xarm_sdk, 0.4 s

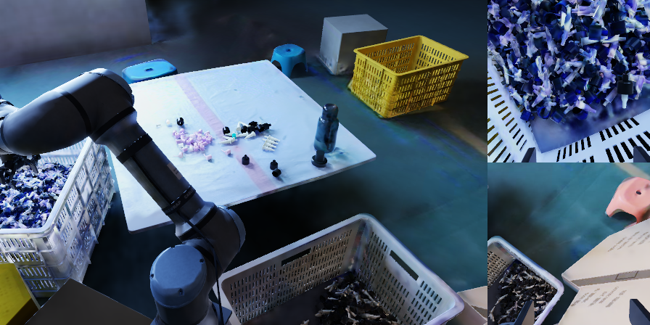R 374 -363 420, 48 1 -88, 1 -100 0, 88. L 175 1053 40, 0 -1 -100, 100 3 0, 87. Camera -369 -29 901, 70 34 -63, 44 -90 0
right.set_servo_cartesian([374.0, -362.6, 419.6, -179.9, -28.5, 0.6])
right.set_gripper_position(849)
left.set_servo_cartesian([175.4, 1053.2, 39.5, 179.9, 0.3, 91.5])
left.set_gripper_position(842)

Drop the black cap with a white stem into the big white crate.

right.set_gripper_position(850)
left.set_servo_cartesian([177.9, 1055.5, 36.1, 180.0, 0.3, 91.5])
left.set_gripper_position(847)
